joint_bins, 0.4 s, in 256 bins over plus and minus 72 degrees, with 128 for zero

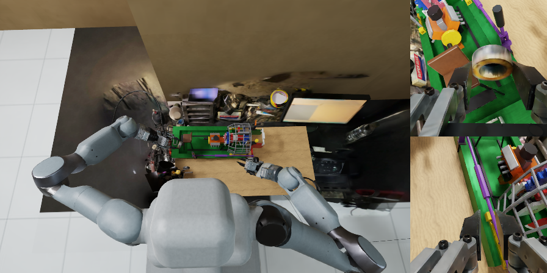R joints -120 29 47 124 7 3 -32, 276 -200 300, 41 62 -66, 91 -26 32, 16. L joints -10 -27 75 -93 -28 -27 49, 369 118 315, -14 -76 -63, -86 41 -30, 39. Camera 60 -28 1460, 29 0 -96, -3 -100 -1

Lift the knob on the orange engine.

128 128 128 128 128 128 128 44 141 119 128 157 92 132 136 62
